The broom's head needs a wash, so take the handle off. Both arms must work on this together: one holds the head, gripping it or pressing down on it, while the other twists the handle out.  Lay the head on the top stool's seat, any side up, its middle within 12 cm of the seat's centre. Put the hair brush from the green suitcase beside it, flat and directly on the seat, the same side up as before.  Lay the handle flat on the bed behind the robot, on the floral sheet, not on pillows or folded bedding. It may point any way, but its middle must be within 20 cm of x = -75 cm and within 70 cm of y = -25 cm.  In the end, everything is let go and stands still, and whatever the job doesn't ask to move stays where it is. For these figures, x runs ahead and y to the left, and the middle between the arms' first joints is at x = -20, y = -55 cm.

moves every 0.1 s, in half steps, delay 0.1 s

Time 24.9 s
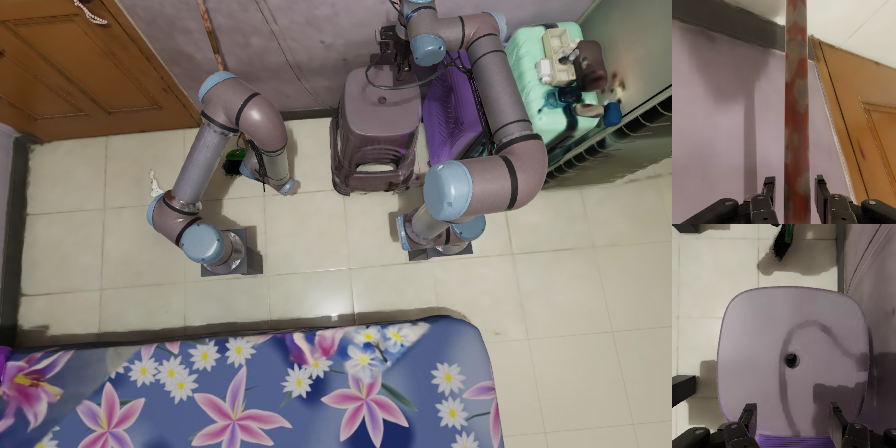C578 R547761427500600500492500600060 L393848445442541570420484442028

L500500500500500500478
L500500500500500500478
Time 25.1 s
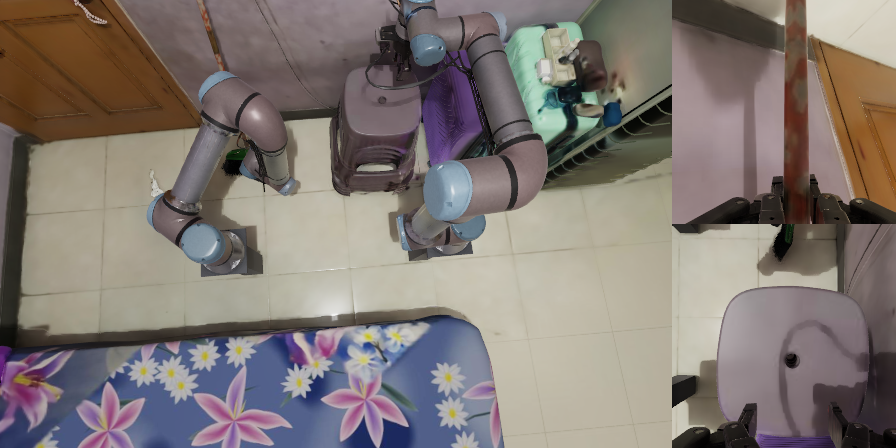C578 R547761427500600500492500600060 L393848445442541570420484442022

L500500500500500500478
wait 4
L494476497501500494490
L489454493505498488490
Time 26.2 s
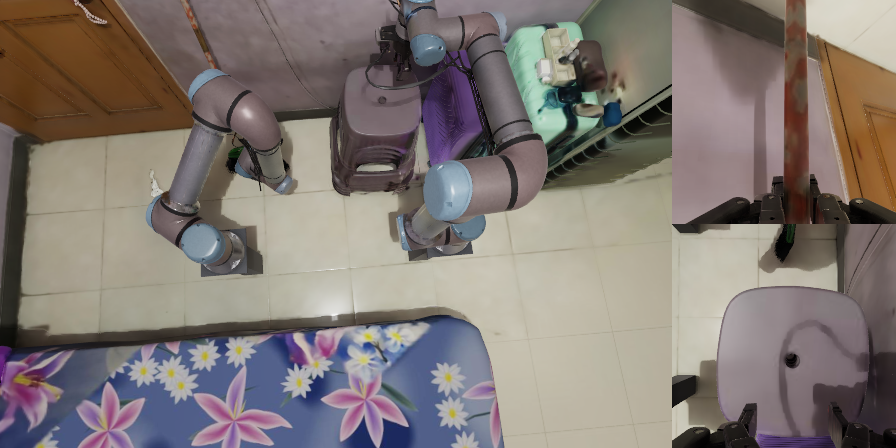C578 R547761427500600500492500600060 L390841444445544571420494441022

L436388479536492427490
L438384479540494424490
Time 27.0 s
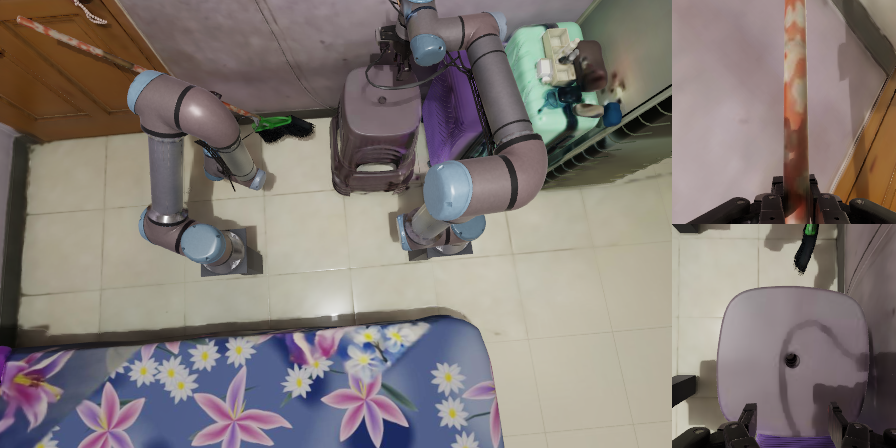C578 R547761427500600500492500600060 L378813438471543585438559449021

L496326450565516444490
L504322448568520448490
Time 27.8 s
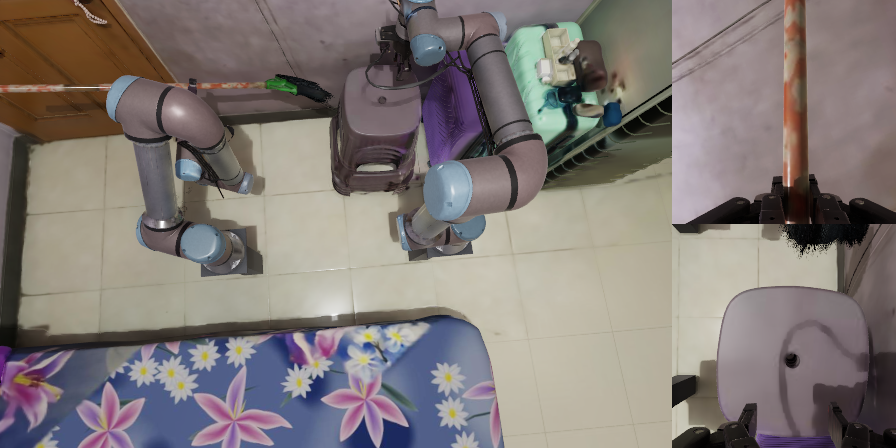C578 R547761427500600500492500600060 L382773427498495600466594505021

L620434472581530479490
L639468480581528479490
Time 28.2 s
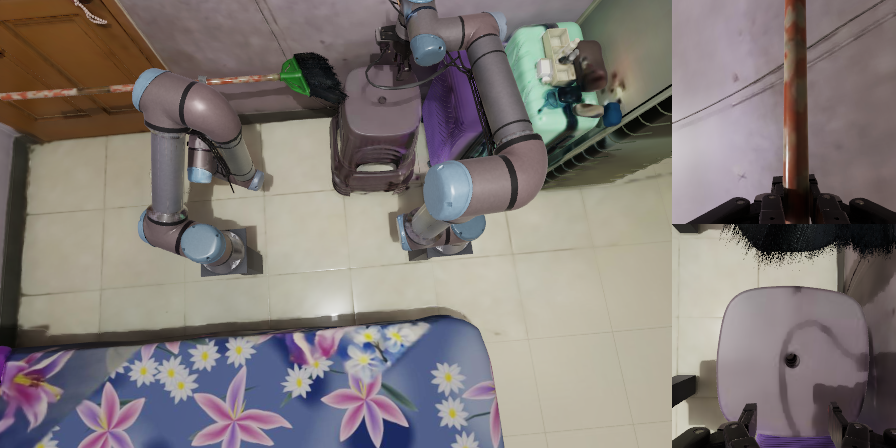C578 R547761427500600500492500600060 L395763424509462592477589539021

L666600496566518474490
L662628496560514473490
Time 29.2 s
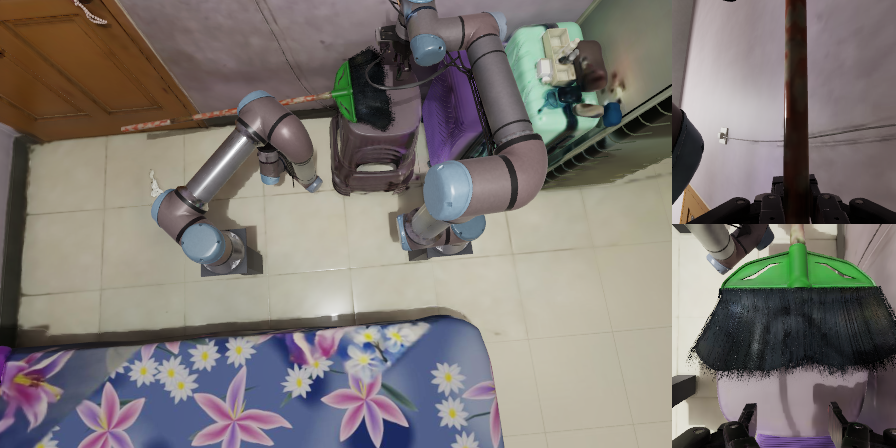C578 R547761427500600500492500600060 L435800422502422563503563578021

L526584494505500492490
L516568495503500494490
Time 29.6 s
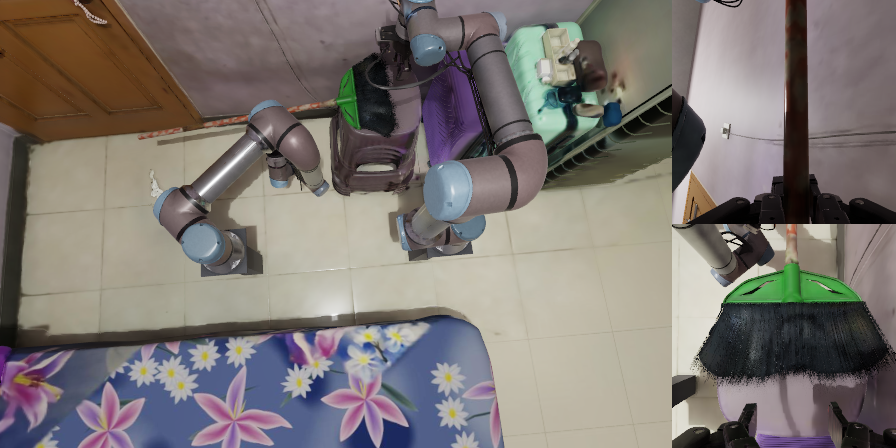C578 R547761427500600500492500600060 L439811422499420560505560580022

L504516498
L502508500
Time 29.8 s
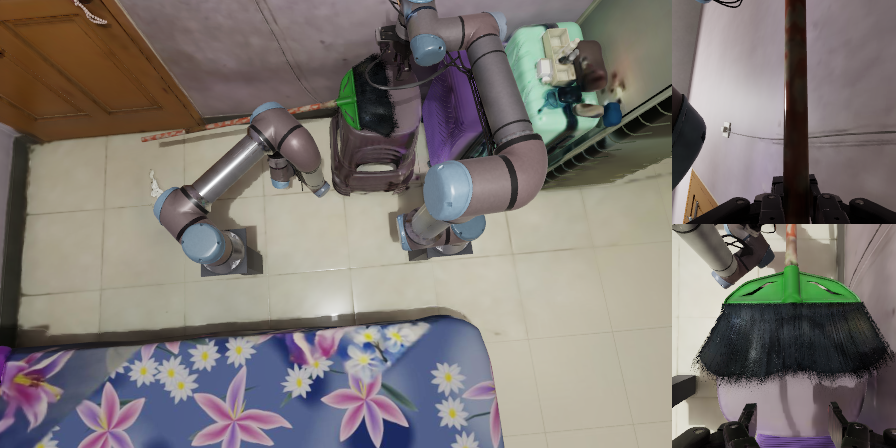C578 R547761427500600500492500600060 L439813421499420560506560580022

hold
hold
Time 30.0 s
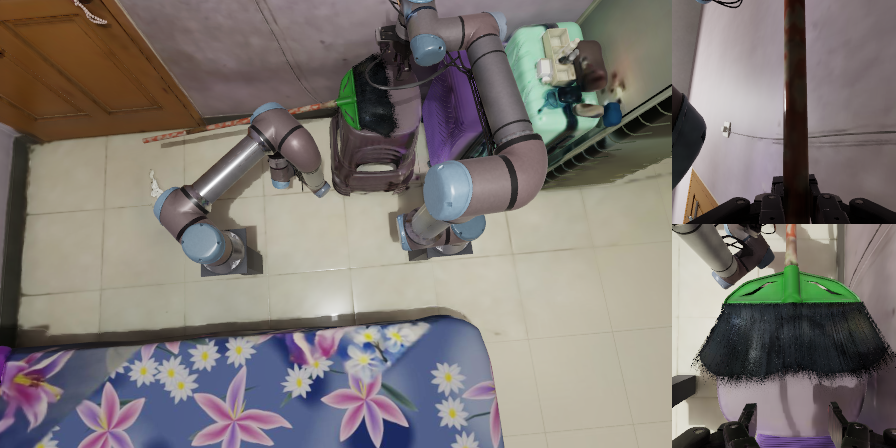C578 R547761427500600500492500600060 L440813421499420560506560580021

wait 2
R482516500
R466532499
R438562499
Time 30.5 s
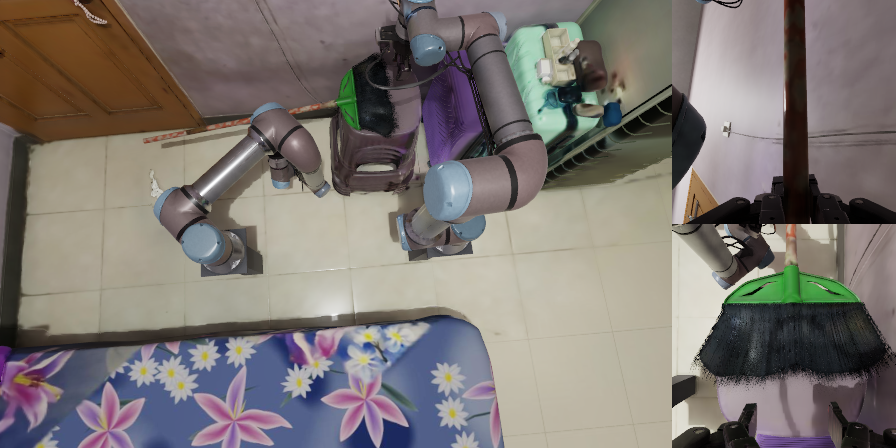C578 R547761427500600500492500600060 L440813421499420560506560580021

R416588499
R403602498
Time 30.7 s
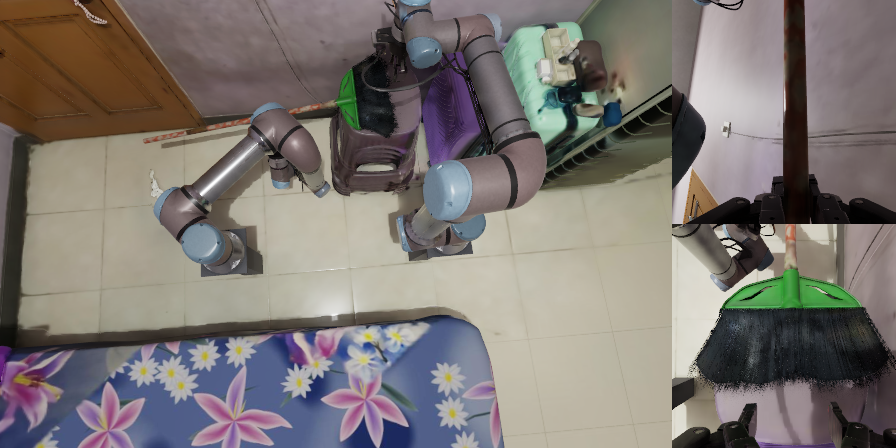C578 R544764427500600500492500600060 L440813421499420560506560580021

R397610497
R405610496
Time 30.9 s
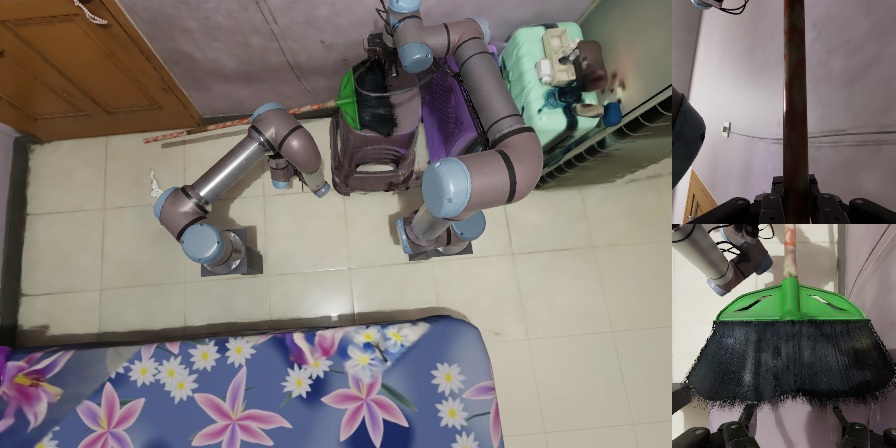C578 R538770427500600500492500600060 L440814421499420560506560580021

R413610497
R434604498
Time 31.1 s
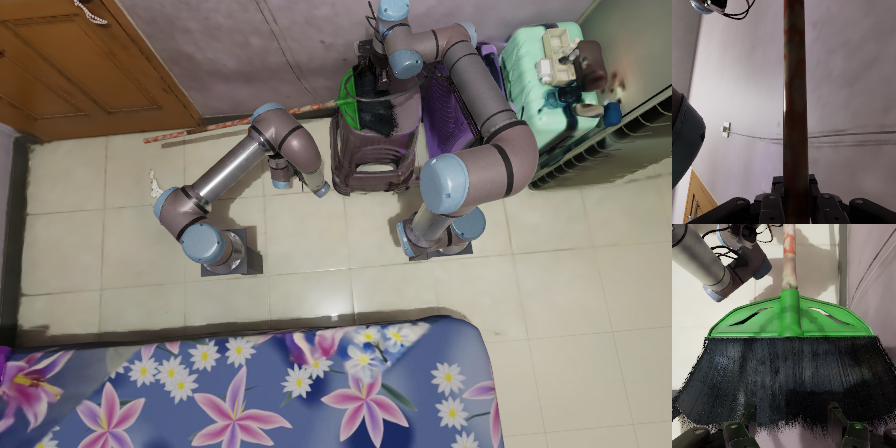C578 R532776427500600500492500600060 L440814421499420560506560580021

R450600498
R468590499
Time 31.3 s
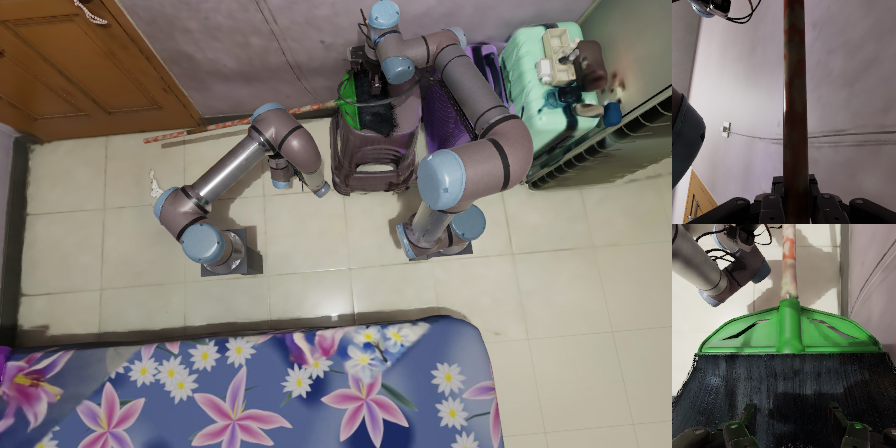C578 R528782427500600500492500600060 L440814421499420560506560580021

R482582500
R490568499
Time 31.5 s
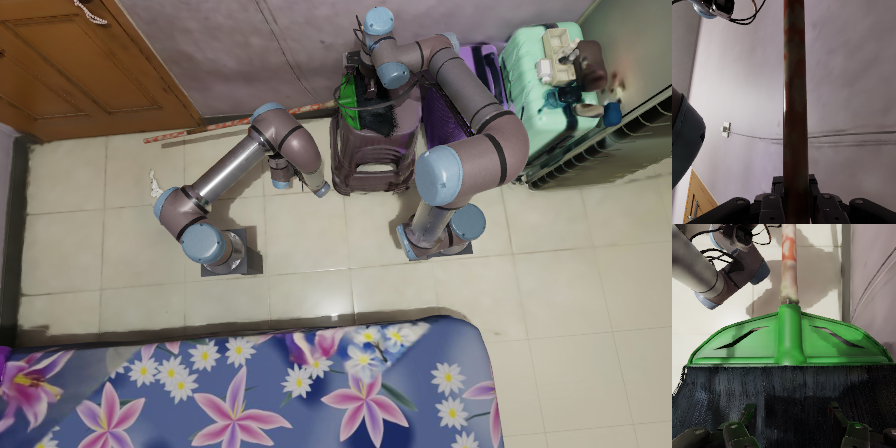C578 R525788427500600500492500600060 L440814421499420560506560580021

R496556498
R498538498
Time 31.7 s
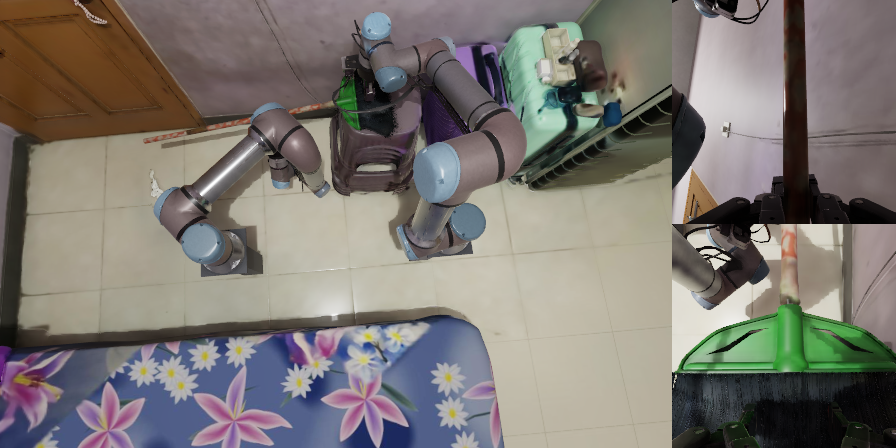C578 R525792427500600500492500600060 L440814421499420560506560580021

R500524498
R500514500
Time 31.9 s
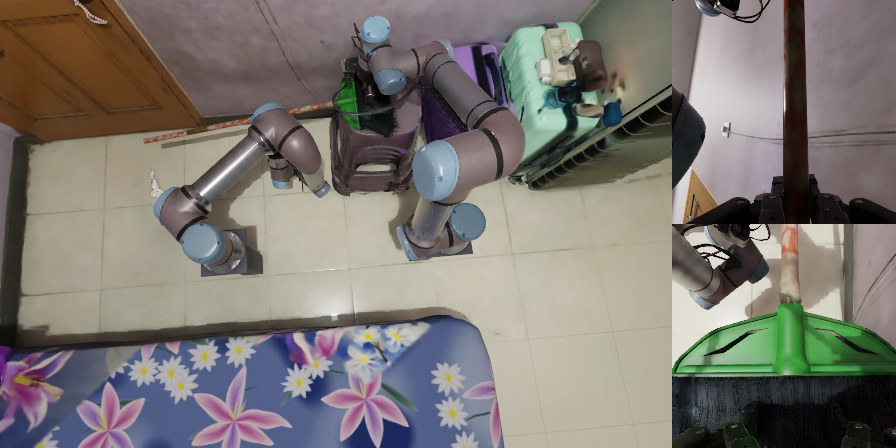C578 R524794427500600500492500600060 L440814421499420560506560580021

R500510500
R500506500
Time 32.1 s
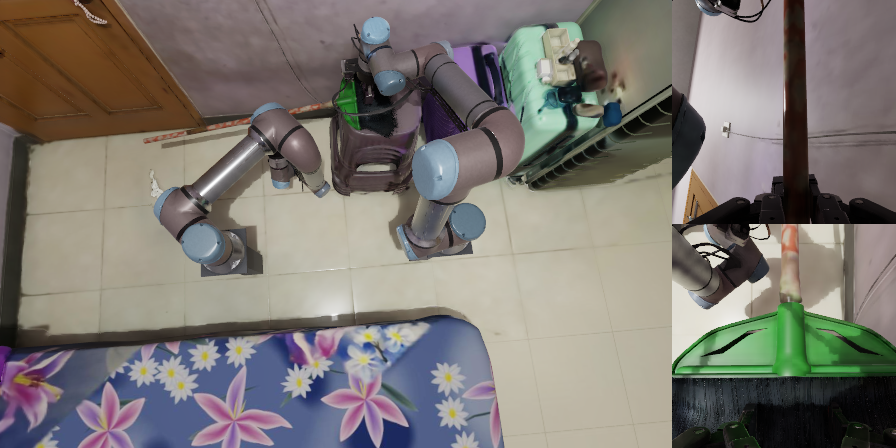C578 R524795427500600500492500600060 L440813421499420560506560580021

R500506500
R500506498
R500504498
R500504498
R500504498
R500504498
R500504498
R500504498
R502504498
R502504498
R502504498 L500500500492502501490
R502506498 L500500502484504499490
R502506498 L500502502468508499490
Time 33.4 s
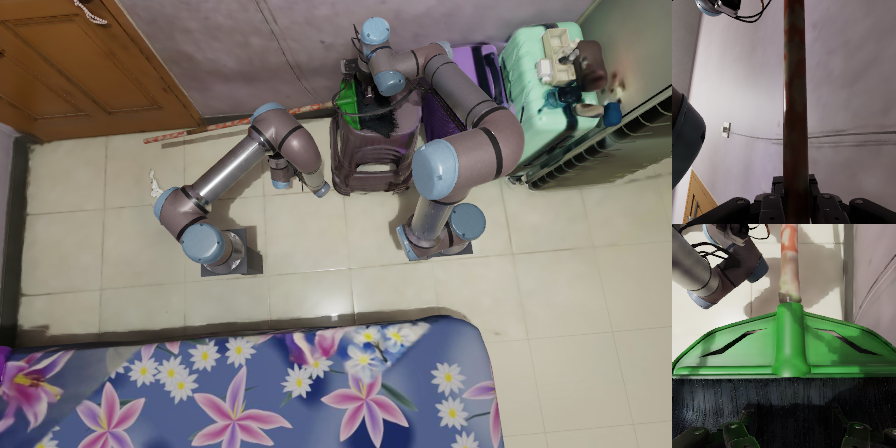C578 R524795427500600501492499600061 L440814421499421561506561579021

R502506498 L498504504455510496490
R502506498 L498506504441512495490
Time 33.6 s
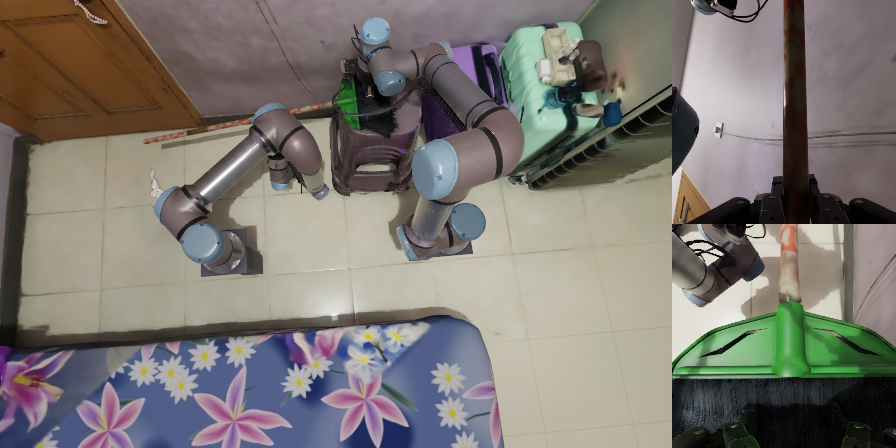C578 R524795427500600501492499600061 L440814421500424565507565576021

R502506498 L496506504431512494490
R502506498 L494508503423514493490
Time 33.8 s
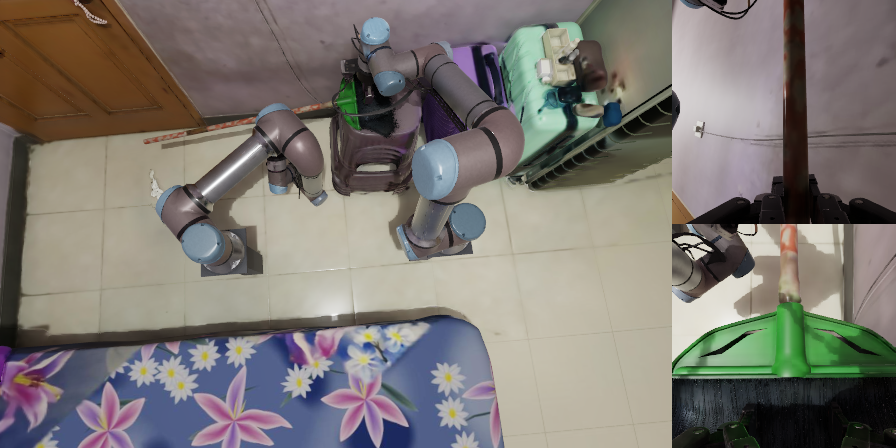C578 R524795427500600501492499600061 L440814422501432573510573568021

R502504498 L494508503419514493490
R502504498 L492510501417514493490
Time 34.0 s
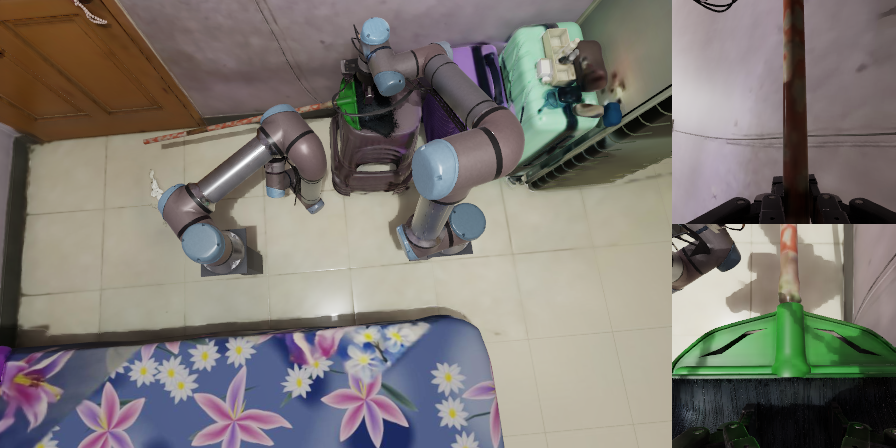C578 R524795427500600501492499600061 L440815422503445583513583555021

R502504498 L492512501417514493490
R502504498 L490514499417514493490
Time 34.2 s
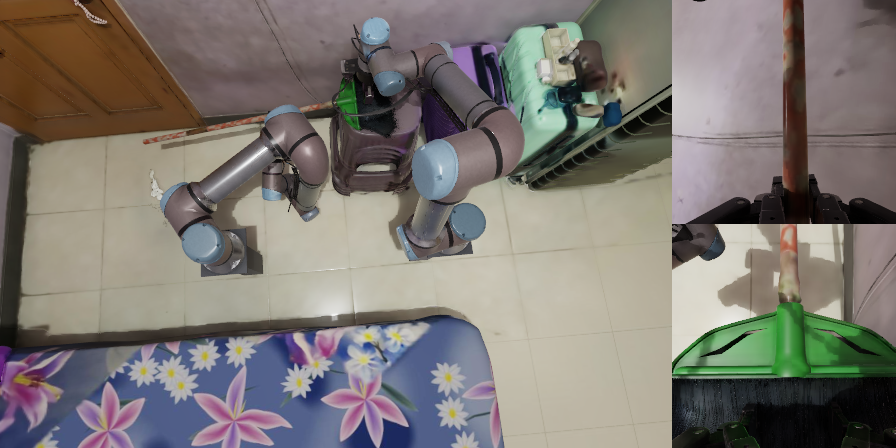C578 R524795427500600501492499600061 L440815422505460591516591539021

R502506498 L490518499415514491490
R502506498 L488520495415514491490
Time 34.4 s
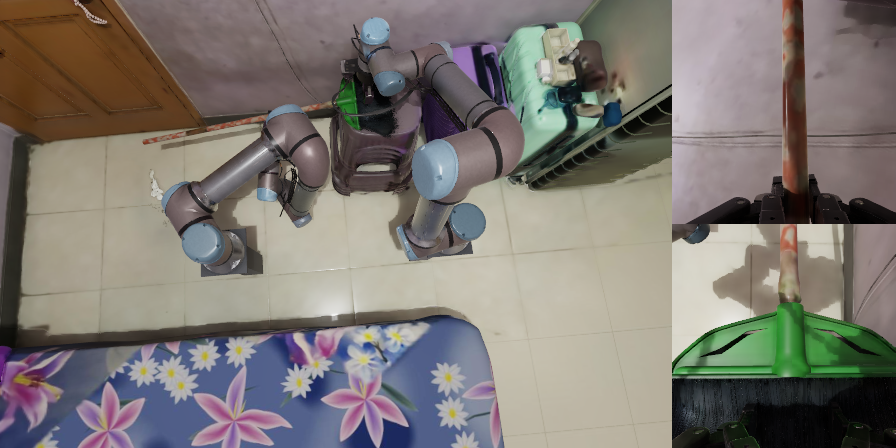C578 R524795427500600501492499600061 L440816423508476597518596522021

R502506498 L487524493413514491490
R502506498 L485524491413514491490
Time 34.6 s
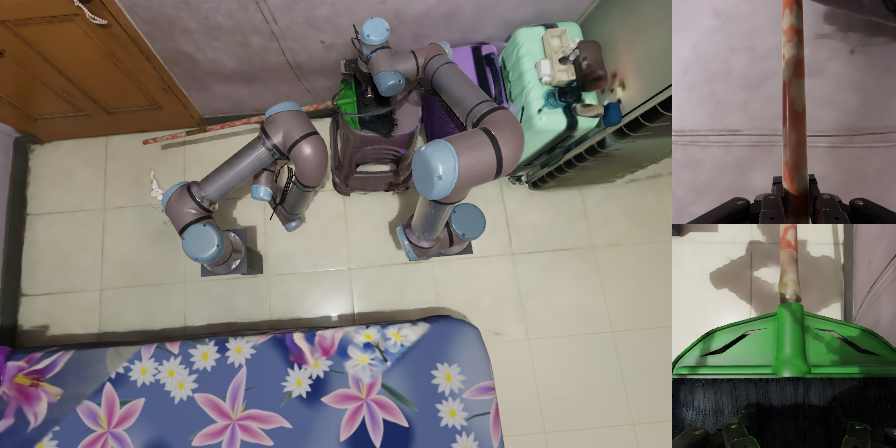C578 R524795427499600501492499600061 L440817423512493599520598504021

R500500500 L500500500500500500490
L500500500500500500490
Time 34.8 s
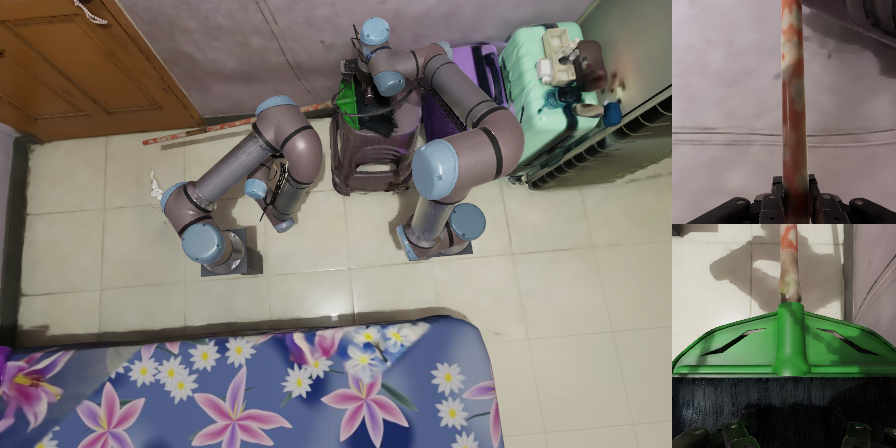C578 R524795427499600501492499600061 L440818423515510598522597487021

L502496500516496501490
L502498498514498501490
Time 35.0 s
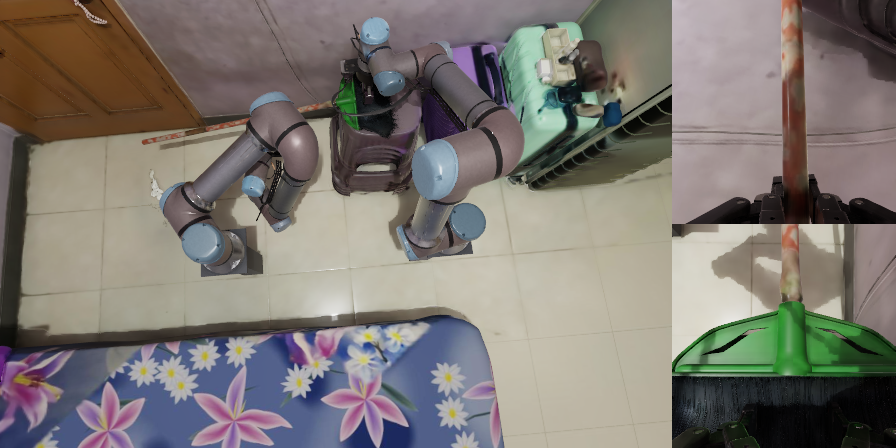C578 R524795427500600500492500600061 L440817423516511598521597485021

L500500498508498501490
hold
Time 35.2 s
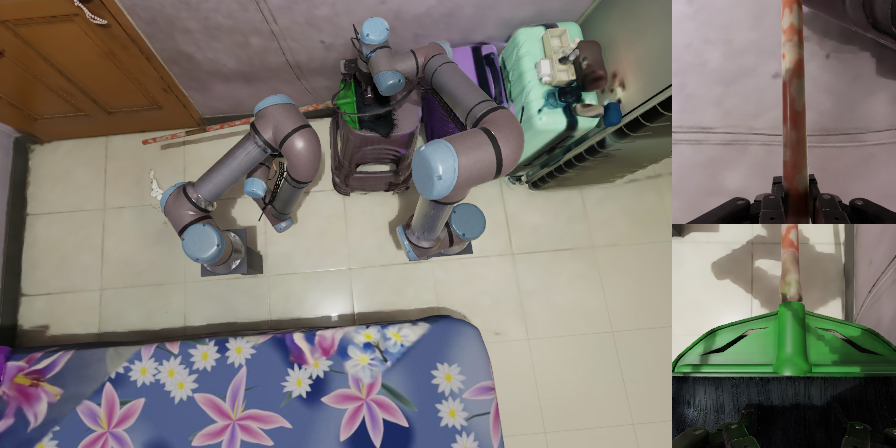C578 R524795427500600500492500600061 L440817423515508599521597489021

hold
hold
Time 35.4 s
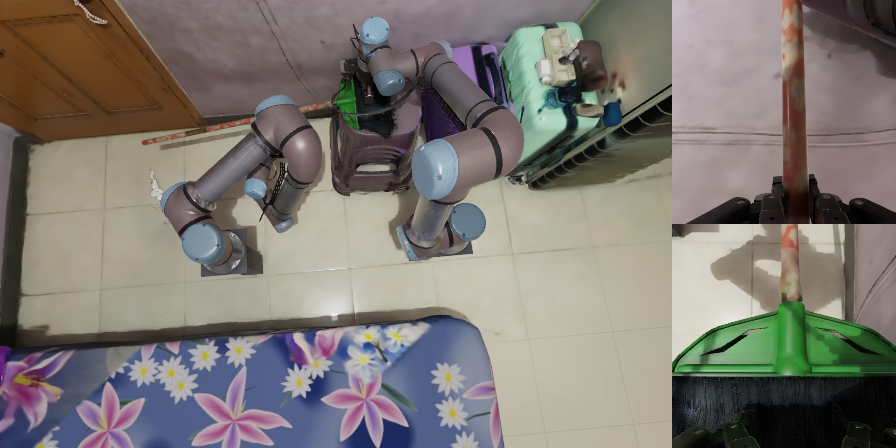C578 R524795427500600500492500600061 L440817423515507599521597490021

hold
hold
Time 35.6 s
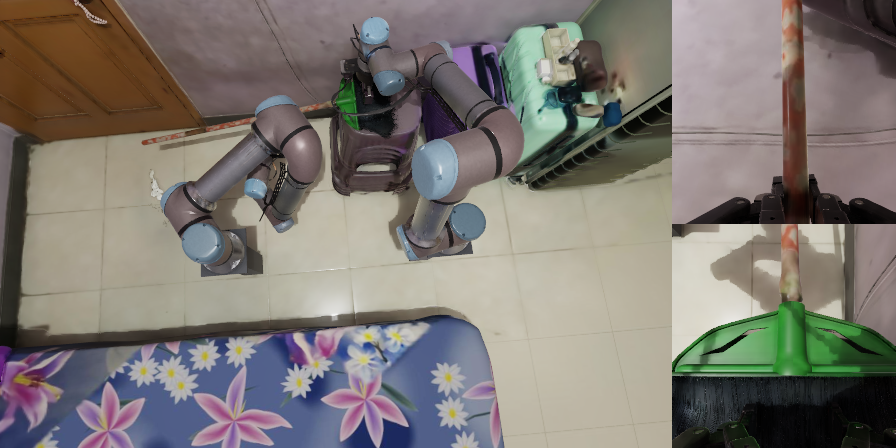C578 R524795427500600500492500600061 L440817422514507599521597490021

R500502500 L500502502494502499490
R500504500 L500504502488502497490
R500504500 L498506500476504496490
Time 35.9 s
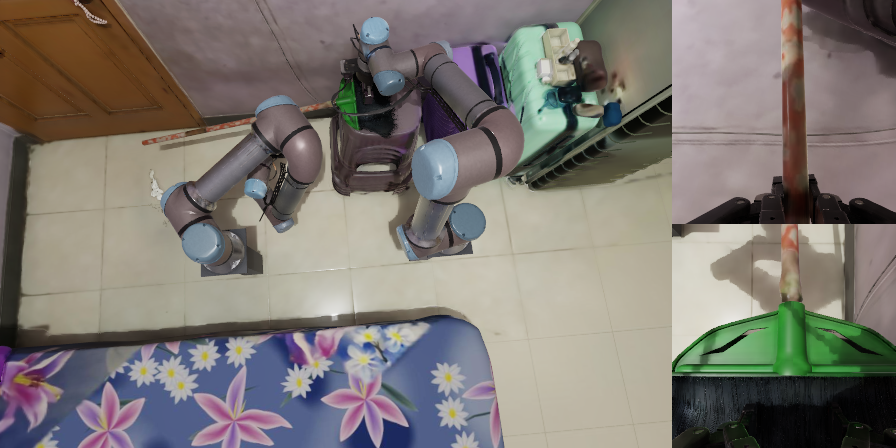C578 R524795427500600500492500600061 L440817423515507599521597490021

R500504500 L496508498463506495490
R500504500 L493510493447510492490
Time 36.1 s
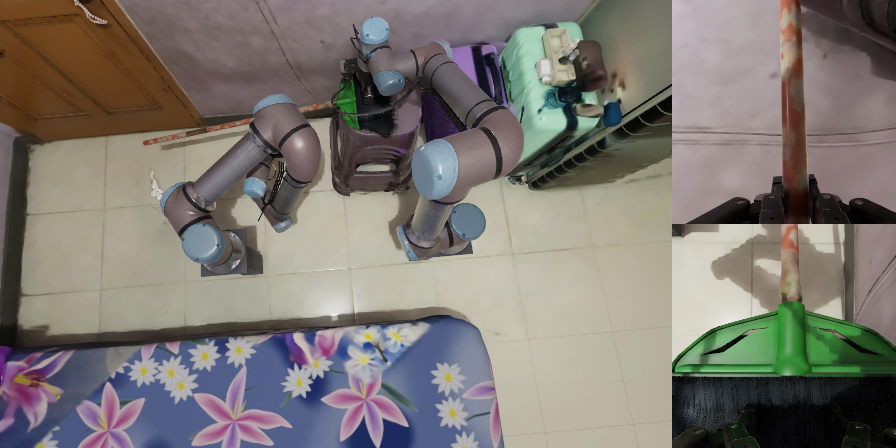C578 R524795427500600500492500600061 L440818423515511598521597486021

R500504500 L491514489435512492490
R502504500 L491512487427514490490
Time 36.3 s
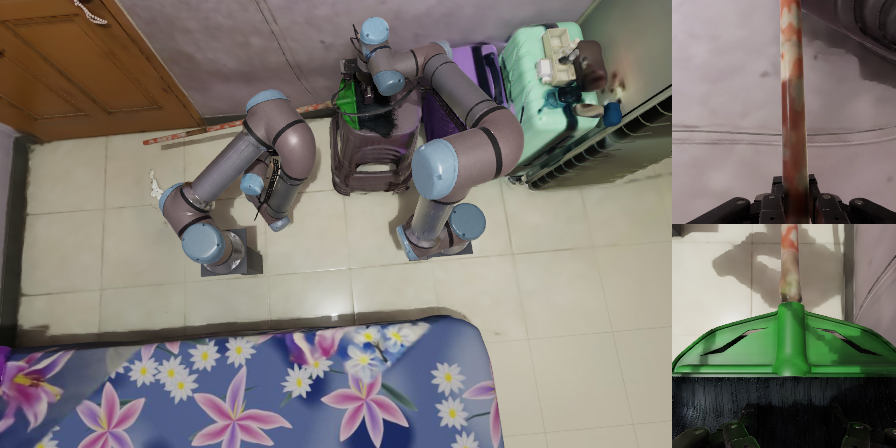C578 R524795427500600500492500600061 L440818423518520596522595476021

R502504500 L488512483421514491490
R502504500 L490508483419516491490
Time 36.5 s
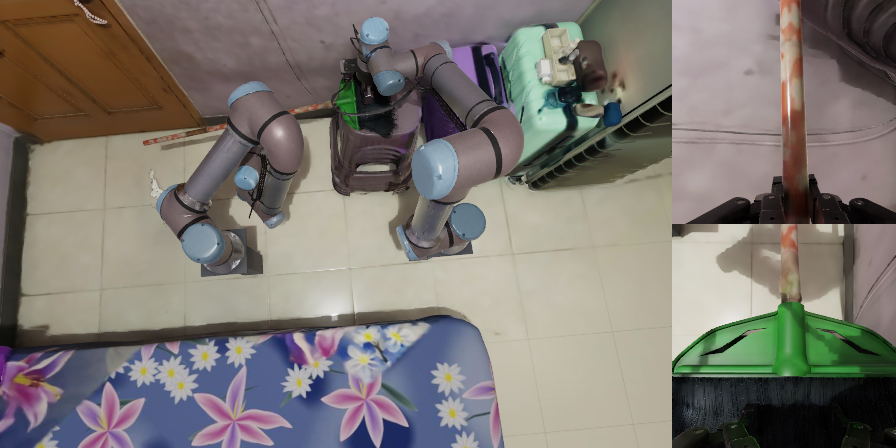C578 R524795427500600500492500600061 L440819422521534592522590462021

R502504500 L490502483419516491490
R502504500 L492498483419516491490
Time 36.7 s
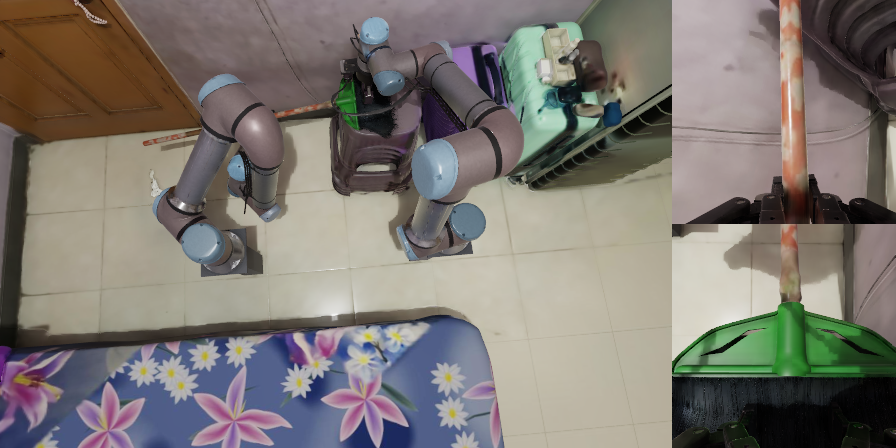C578 R524795427500600500492500600061 L439820422525548584522582447021

R502504500 L495496484419516489490
R502504500 L497494486419516489490
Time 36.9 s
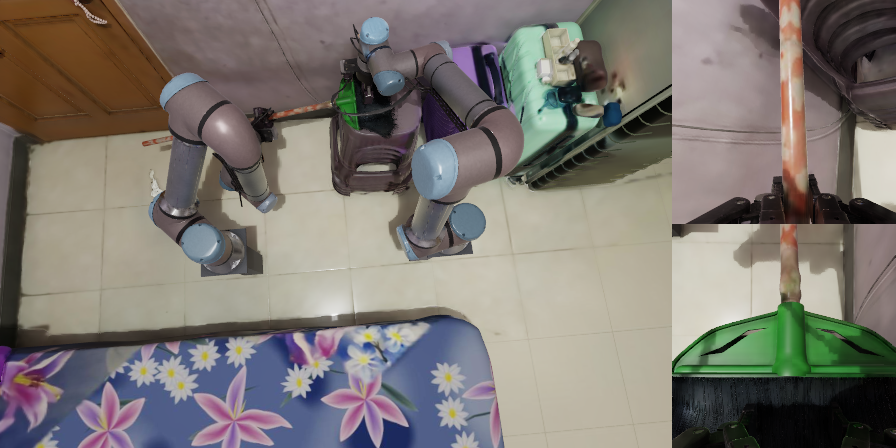C578 R524795427500600500492499600061 L439820421528561574521571433021

R502504500 L497492486419516489490
R502504500 L497492488419516489490
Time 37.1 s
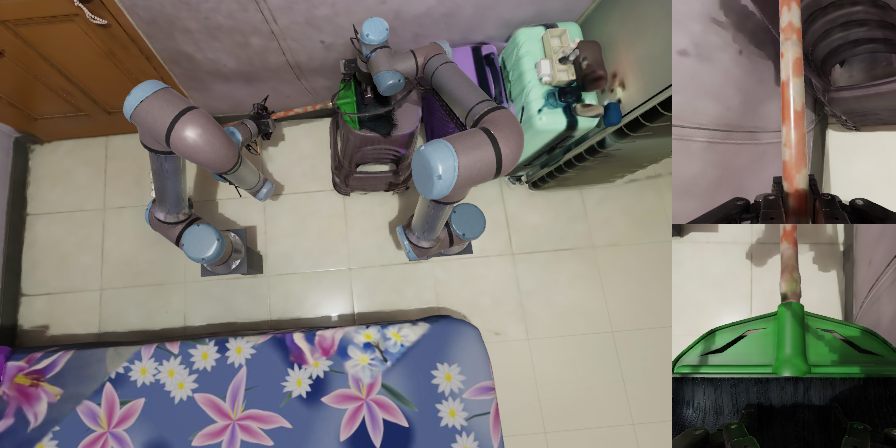C578 R524795427500600501492499600061 L439821421532572561519558421021

R502504500 L497490488419516491490
R502504500 L497492488419518491490
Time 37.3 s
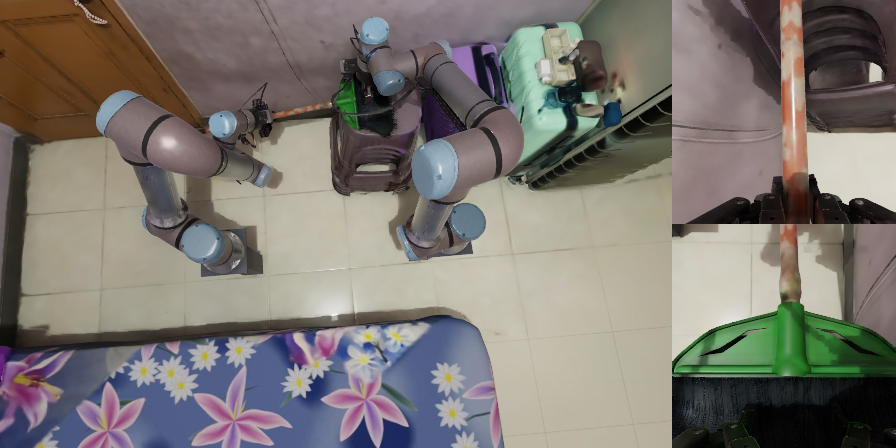C578 R524795427500600501492499600061 L439821420535581547517544412021

R502504500 L497492488419518491490
R502504500 L497492488419516491490
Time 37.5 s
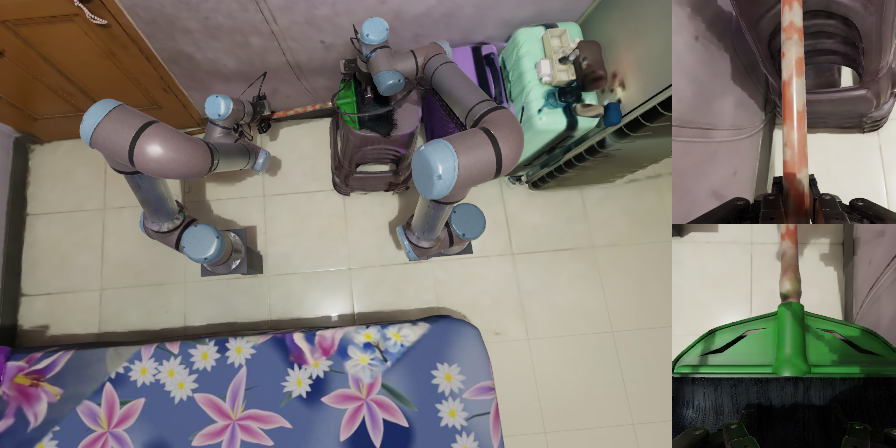C578 R524795427500600501492499600061 L439821419538587531514528405021

R502504500 L497492488419516491490
R502504500 L497492488419516491490
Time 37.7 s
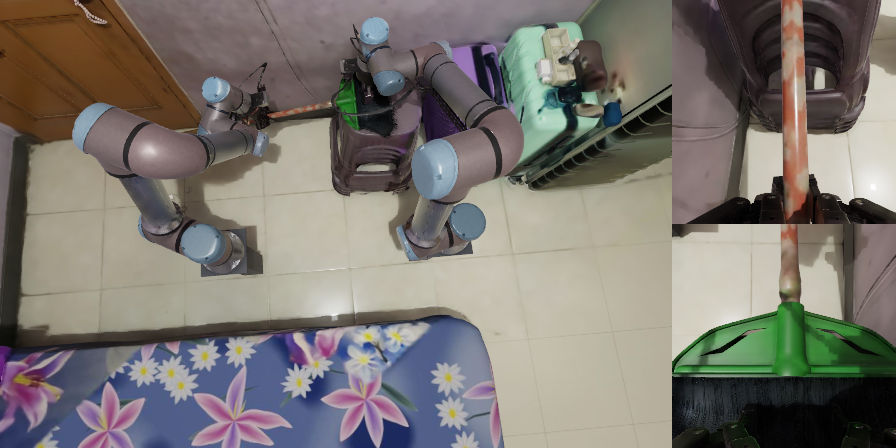C578 R524795427500600501492499600061 L439821419540591514511511401021

R502504500 L497494488419516491490
R502504500 L497494488419516491490
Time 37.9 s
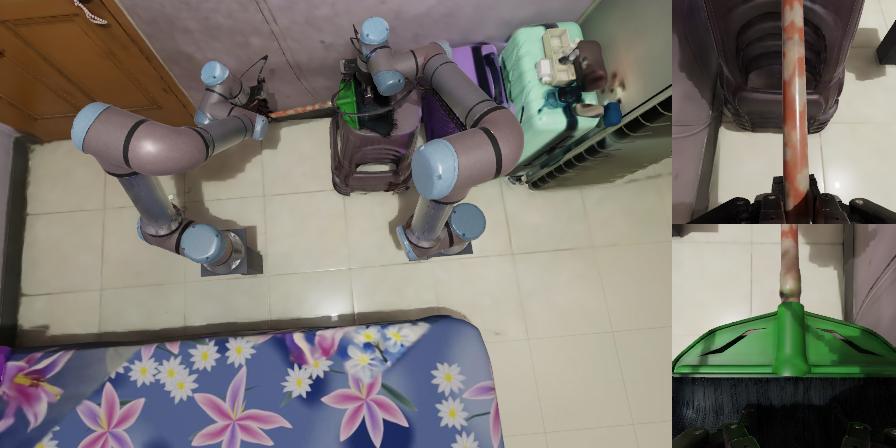C578 R524795427500600501492499600061 L439821418541591498507494400021

R502504500 L497492488419516491490
R502504500 L497494488425516492490
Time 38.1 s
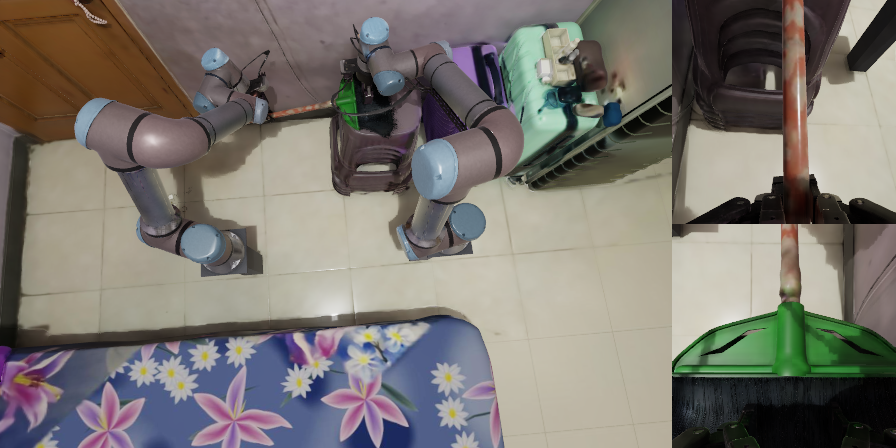C578 R524795427500600501492499600061 L439821418542589481503477403021

R502504500 L497494490429514494490
R502504500 L493498493449510496490
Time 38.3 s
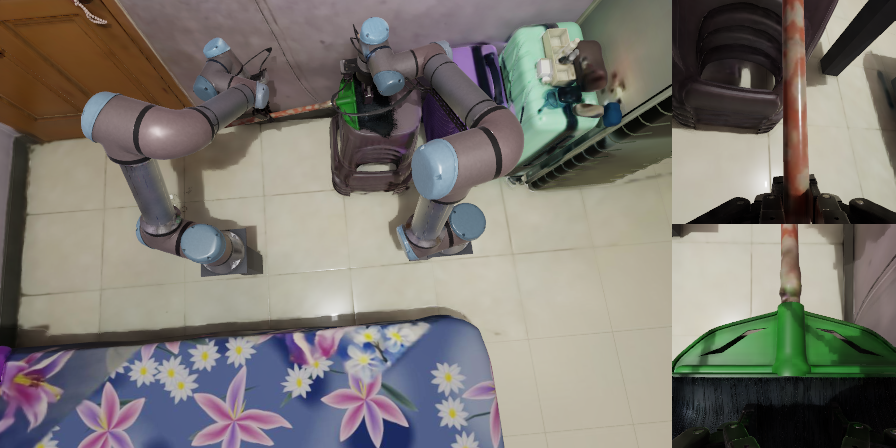C578 R524795427500600501492499600061 L439821417543583465499462408021

R502504500 L490502495466506497490
R502504500 L484504495480504500490
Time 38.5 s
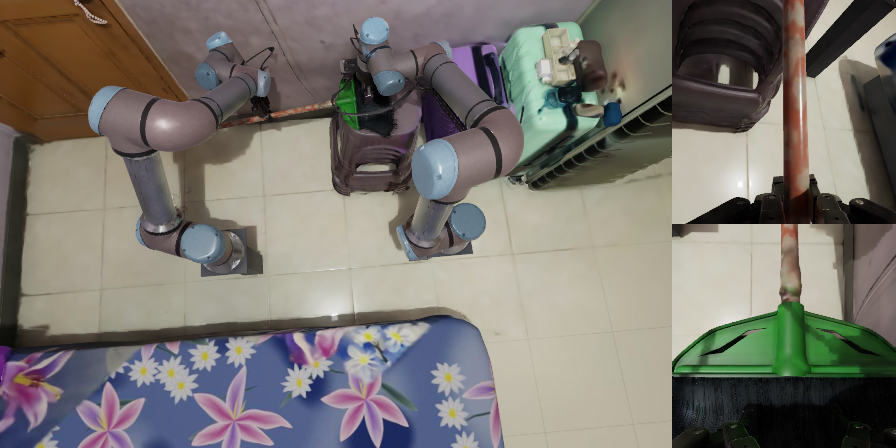C578 R524795427500600501492499600061 L438821416542578454496451413021

R502504500 L478504498490502499490
R502504500 L482504498
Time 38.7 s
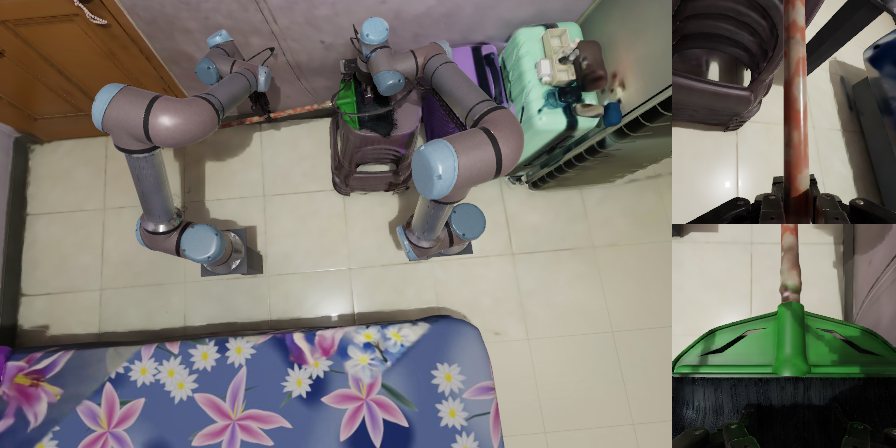C578 R524795427500600501492499600061 L437821416542576450495447416021

R502504500 L486502499
R502504500 L492500499
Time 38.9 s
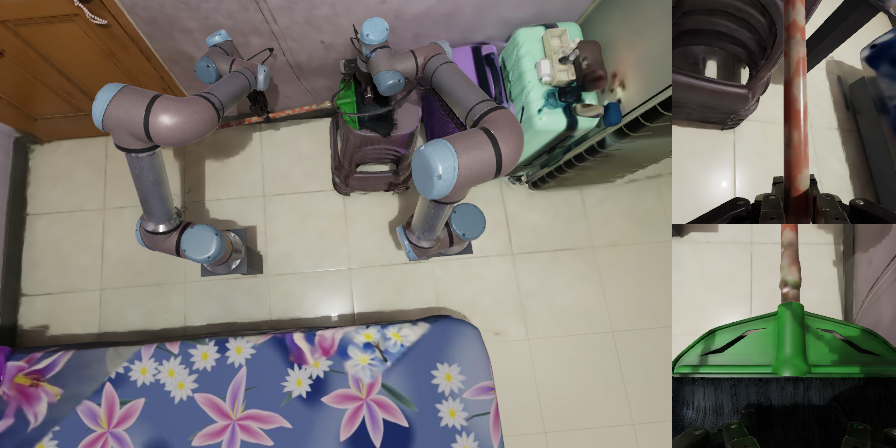C578 R524795427500600501492499600061 L436822416542575449495446416021

R502504500 L494500499
R502504500
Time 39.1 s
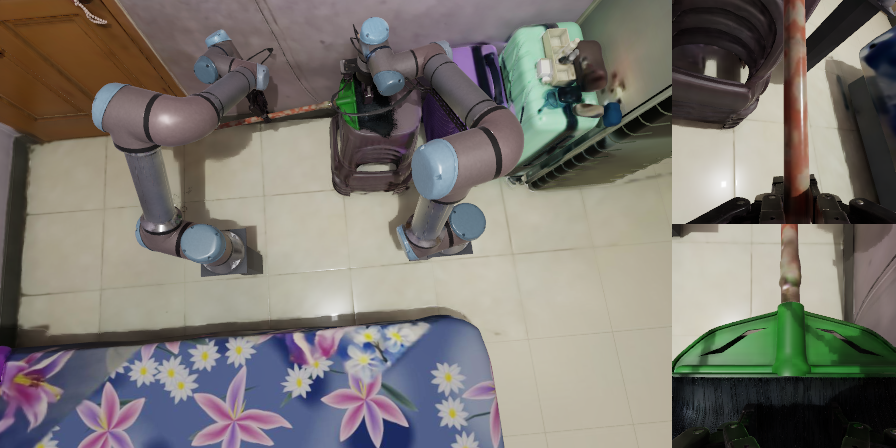C578 R524795427500600501492499600061 L436822416542575449495445416021

R502504500
R502504500
R502504500
R502504500
R502504500
R502504500
R502504500
